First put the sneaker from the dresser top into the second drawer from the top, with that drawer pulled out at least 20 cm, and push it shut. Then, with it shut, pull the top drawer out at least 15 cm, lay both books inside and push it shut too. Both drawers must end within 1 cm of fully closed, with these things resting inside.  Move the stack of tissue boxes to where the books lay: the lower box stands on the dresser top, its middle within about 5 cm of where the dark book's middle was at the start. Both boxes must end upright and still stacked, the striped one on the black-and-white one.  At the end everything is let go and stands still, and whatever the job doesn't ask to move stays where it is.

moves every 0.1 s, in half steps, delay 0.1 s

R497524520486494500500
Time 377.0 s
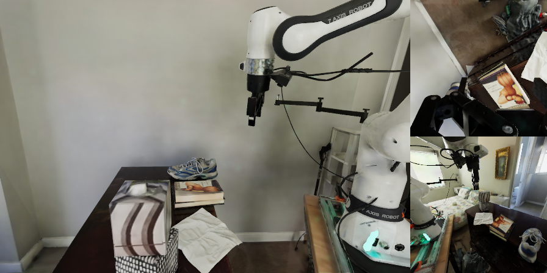C515 R548536429509597522459523412089e652452368

R493548539471488501500
R488582567451480503500
R481606587435474505500
R473622600428474509500
R465628610429474514500
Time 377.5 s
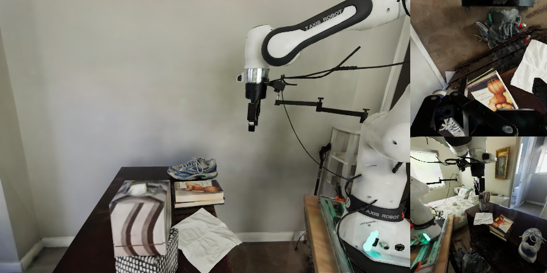C515 R549547438506600499468501405089e643450377

R459632615436476521500
R455634620442480526500
R455634620449484531500
R461632621453486533500
R464632623459488536500
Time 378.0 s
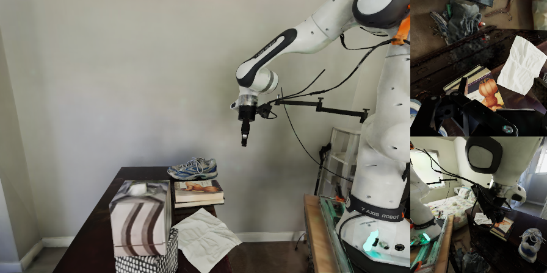C515 R545571457492591459482458411089e613452401

R467632626466492539500
R466632625474496543500
R464632623478500545500
R460634614487502548500
R459636608495504548500
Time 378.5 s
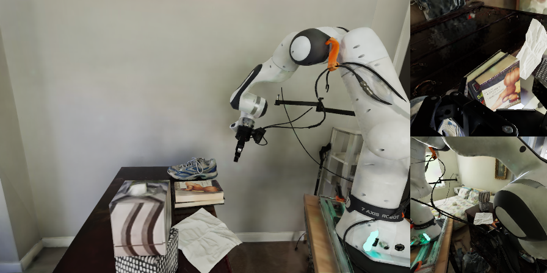C515 R541596479471577444496440420089e592471426

R454640594505506548500
R450644585513508547500
R446650572524510544500
R443656562530510540500
R441658544537508535500
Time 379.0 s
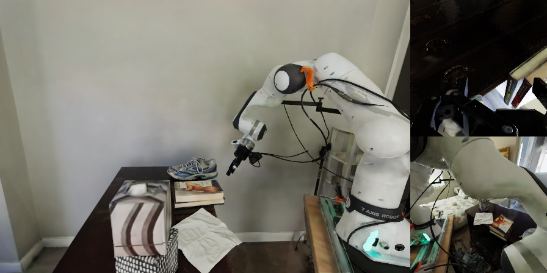C515 R536621493450569448507444418089e590492443

R440660533542508532500
R438660519548506527500
R440660513552504525500
R445654509554500518500
R450650509556498514500
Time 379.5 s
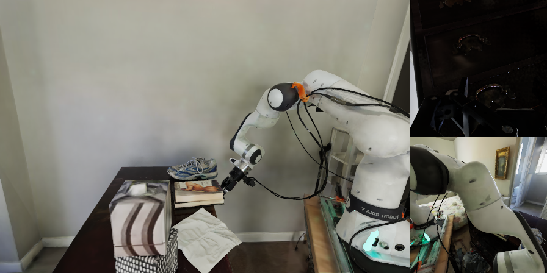C515 R525652497435569469512470406089e587510450

R458622513549498510500
R466598514540498508500
R479558519526500506500
R489528522515502504500
R496508522510502503500
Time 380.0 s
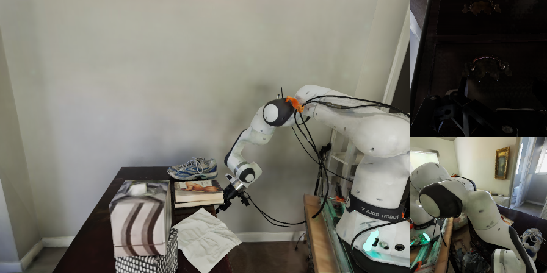C515 R518675495431572487516497401089e584527450

R499498520507502503500
R500496514507502503500
R501498509
hold
hold
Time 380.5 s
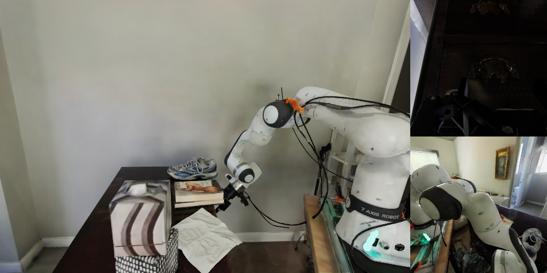C515 R517676498431571490515501401089e585529451

hold
hold
hold
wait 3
R481524491496500515500
R462550488494500529500
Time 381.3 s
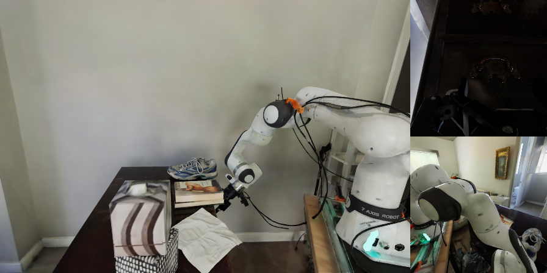C515 R517676498430571491515501401089e585529451

R449566487494500536500
R447574494495502538500
R448566503497502527500
R446554506498502518500
R446532511500500510500
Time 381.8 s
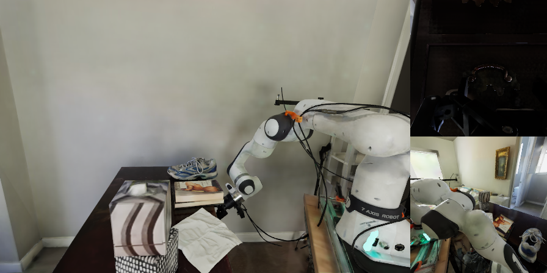C515 R510686494420558489514500401089e589545451

R447516508500498507500
R460506506
R474504501
R484504499
R492506499
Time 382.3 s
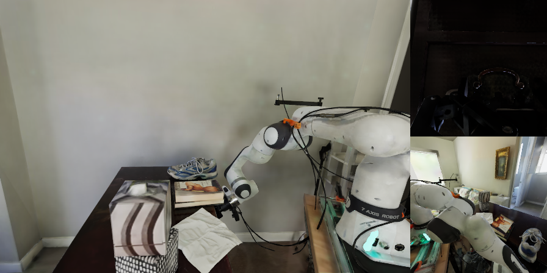C515 R504688495417555490513502401089e589552449

R493506497
R494506495
R495506493
R497504492
R499504496
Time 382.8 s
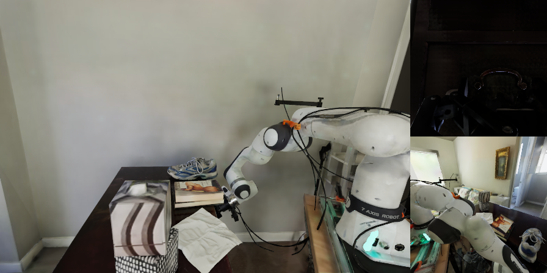C515 R503689495417555490513501401089e588554448

hold
hold
hold
hold
hold
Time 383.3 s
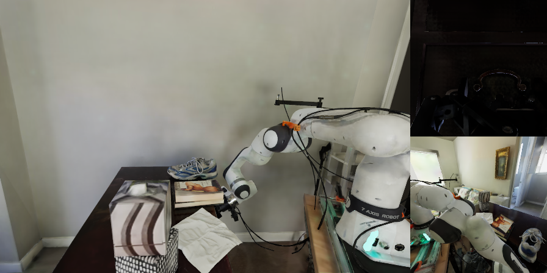C515 R503689495417555488514501401089e588554448

hold
hold
R502498499500500500460
R502498499500502500460
R502498499500502500460
R502498499500500500460
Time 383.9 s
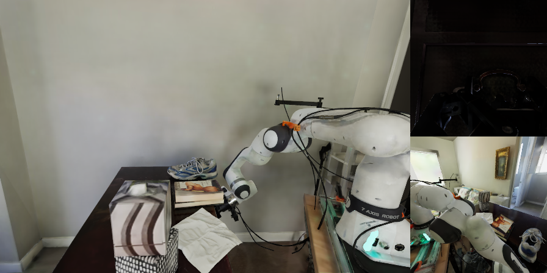C515 R503689495417555488515501401074e588554448

R502498499500502500460
R502498499500502500460
R502498499500502500460
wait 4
R511498502
R521498502
R549498507
R576498510
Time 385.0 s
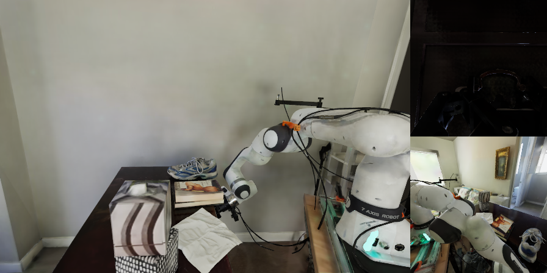C515 R504689495417555488514501401072e588554448

R605498514
R629498516
R644498521
R651498520
R651498520
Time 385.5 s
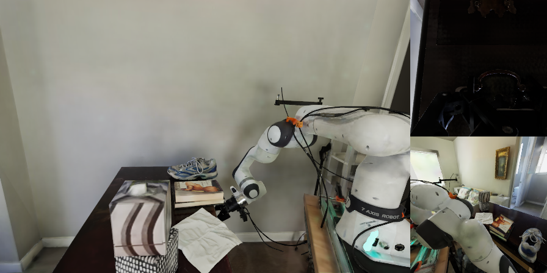C515 R518689497416554489513501401072e595550453

R649498520
R643498519
R640498518
R632498517
R628498518
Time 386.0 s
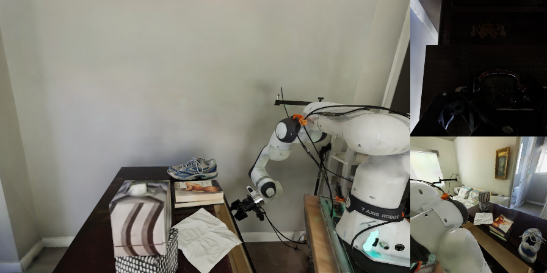C515 R543689501416554490513501401072e606546458

R610498513
R591498511
R570498509
R553498506
R542498504
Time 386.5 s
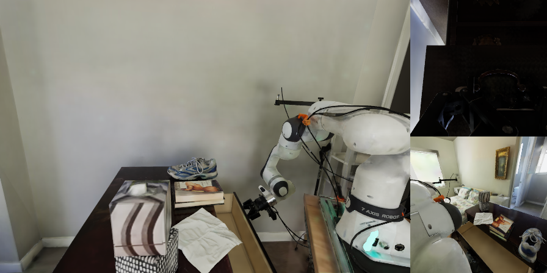C515 R560689503417554490512501401071e613545460

R538498502
R531498502
R526498502
R523498501
R520498501
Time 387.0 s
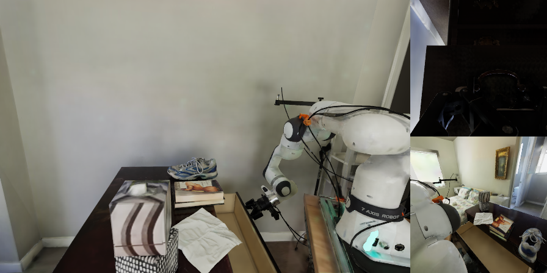C515 R563689504417555490512501401071e615545460

R520498501
R520498501
R517498500
R512498499
R506498498
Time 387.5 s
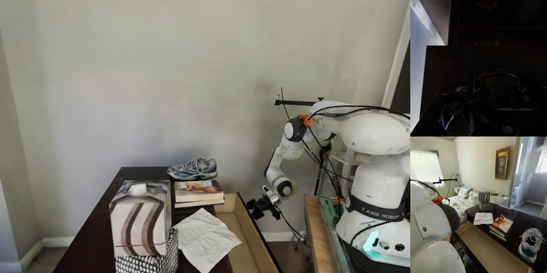C515 R565689504417555490512501401071e616545460

hold
R496498498
R493498497
R492498496
R493496497499496498517
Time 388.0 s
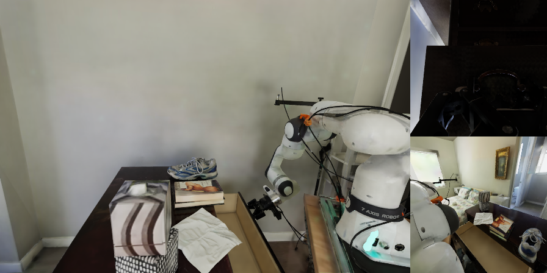C515 R566689504417555490512501401071e616545461

R493496497499496498517
R517480500499496498517
R537462508500500500511
R537426511493496497500
R528394512488492494500
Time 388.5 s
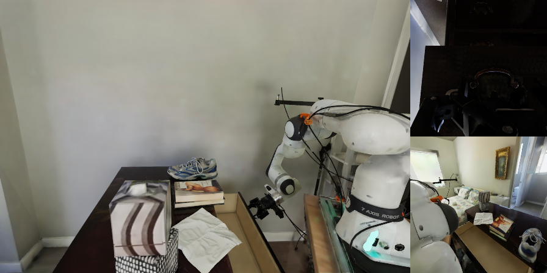C515 R571687503418556486516499401089e616542461

R504358512481488487500
R481336508479484481500e468350496
R465324503479482473500e450338481
R458322496478480469500
R454326493482482464500
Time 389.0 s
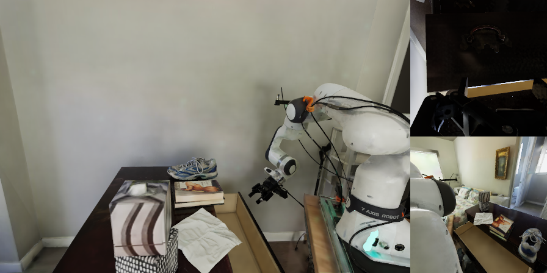C515 R574662506427561470526484405089e614521461

R451332493485486462500
R443338496491488460500
R436342496494490460500
R424348500500494458500
R415352504503496459500
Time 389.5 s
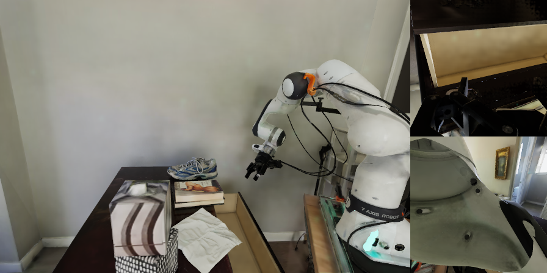C515 R568633506447573456531469410089e603498452

R404358506509500457500
R396364509513502459500
R389368512518504460500e461436424
R383372514522506462500e466446431
R376376522531510464500
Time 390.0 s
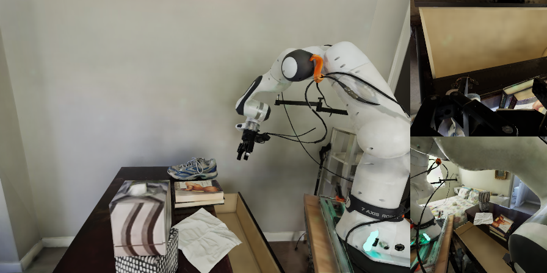C515 R552603506475588458521463410089e593480436

R367380530536512465500
R354392532542516470500
R341402534543516474500
R331434534543518482500
R323462534544518486500
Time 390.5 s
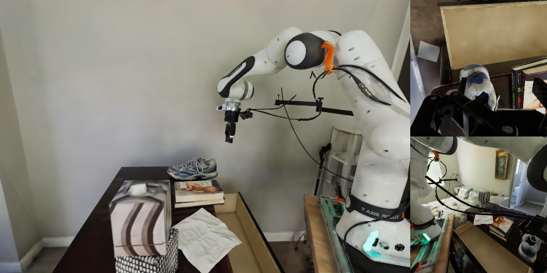C515 R532580508496598479507479402089e587472423

R342488533539514492500
R362506534533512494500
R400516532523506498500
R428516529516504501500
R445512526511500505500
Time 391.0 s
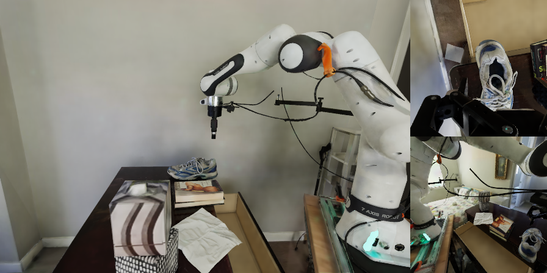C515 R514576509503600496497496400089e579475418

R452508522508500504500
R450504516506498505500
R446506511506498505500
R450506509506498505500
R461508503503498505500
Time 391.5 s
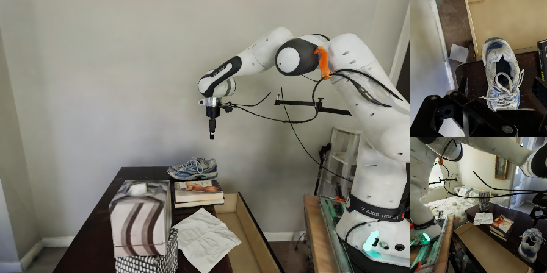C515 R512576512503600500497500400089e578477419

R474504501
R487500499
R497498500
R502496499
R504496499
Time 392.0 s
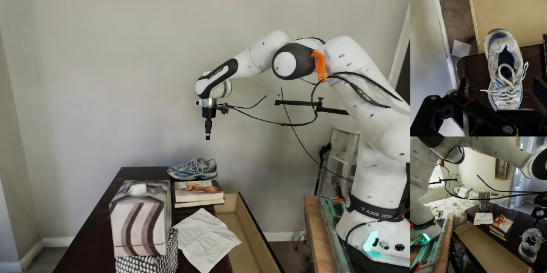C515 R507577513502600501498501400089e575479419

R504496499
R503498498
R502498496
R501498494
R501498494
R501498494
R501498494
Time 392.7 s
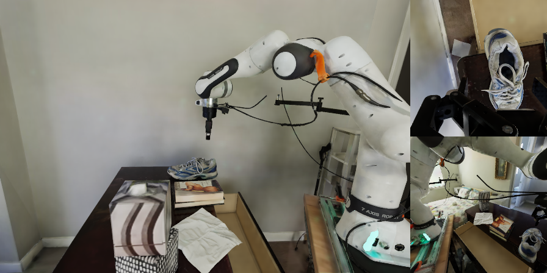C515 R507577513501600501497501400089e576479419

R502498496
R504498495
R505498497
R505498497
R504500495
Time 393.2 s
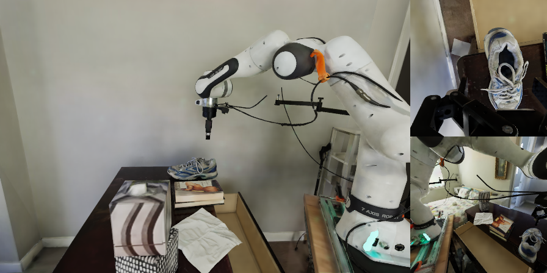C515 R507577513501600501497501400088e576479419

R504502495
R502502496
hold
hold
hold
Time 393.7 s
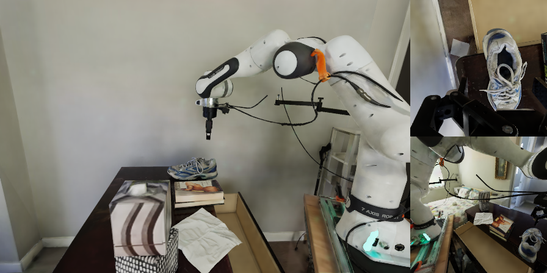C515 R508577512501600500497500400088e576479419

hold
R500530497500502500487
R500560497500502500487
R499594496500502500474
R499620498503504500483
R498626504503504500475
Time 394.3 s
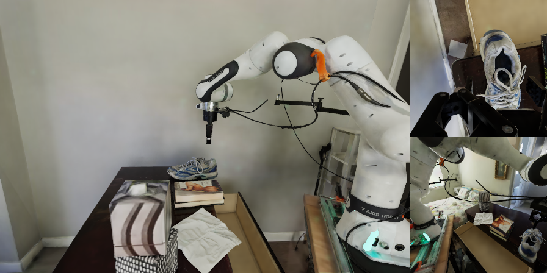C515 R508582511501600499497499400075e576479419

R497624507503502500483
R495610511503502500492
R493598515
R493582517
R493570517
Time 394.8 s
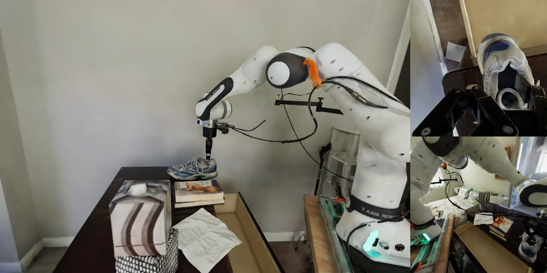C515 R509603509501600499495499400049e571486421

R493562517
R493558517
R496556515
R495554513
R496546512
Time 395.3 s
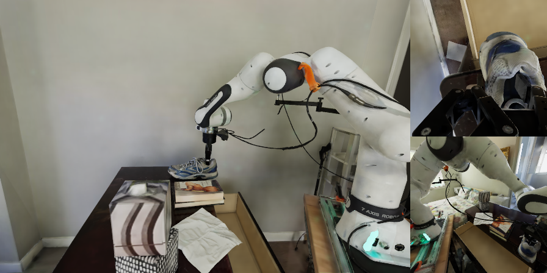C515 R508611509500600500495500400049e570490423

R496540512
R496534512
R495530511
R495526511500498497460
R495526511500498497460e497524517
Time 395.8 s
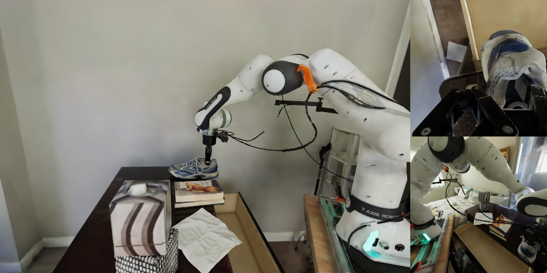C515 R509614509500600500495500400048e569492424

R495522511499498498460e499520516
R495512511502500499463
R495504503502500499470
R496504498500498497471
R496504498500498497471
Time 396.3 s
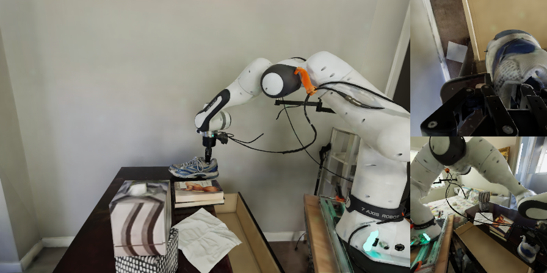C515 R508616511500600500495500400029e569494425

R496504498
R496504498
R496504498
R496504498
R496486498
R496470498
R496440498
R496412498
R500378500
R504354499
R510360497
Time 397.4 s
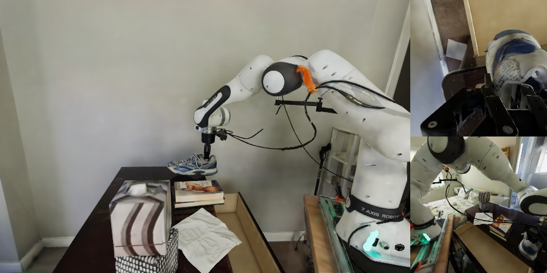C515 R507612511499600499496499400029e570492425

R514376495
R516414491504504495490
R516446491503504493490
R517466490503504493490
R519474492503504493490
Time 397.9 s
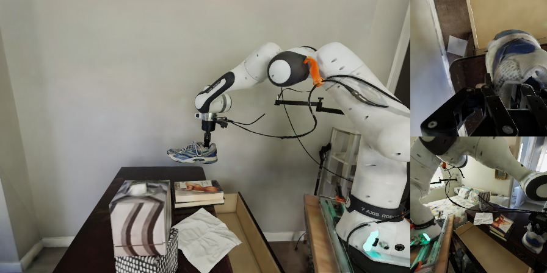C515 R506595512498600499497499400029e573485423

R519474492503504493490
R517474493503504493490
R514474492504502495490
R510478490
R507484493
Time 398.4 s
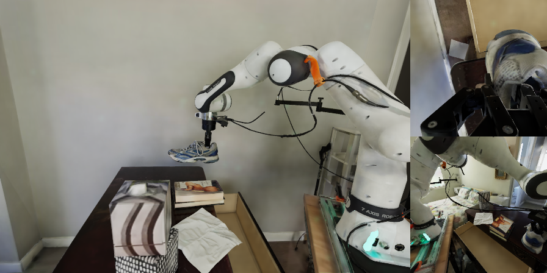C515 R507593512501600500496500400029e573484422

R505492494
hold
R501504502
R498506504
R496504505
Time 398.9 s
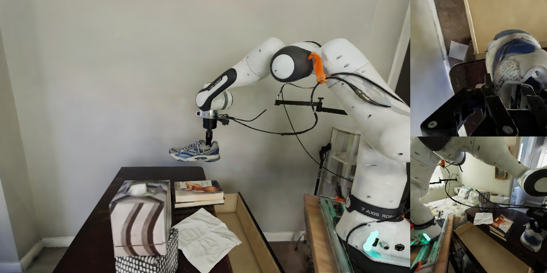C515 R508591510501600500495500400029e574482420

R495502506
R495502506
R495502506
R495502506
R495502506
R495502506
R495502506
R496502505
R495502503
R495504503
R497504502
R498504501
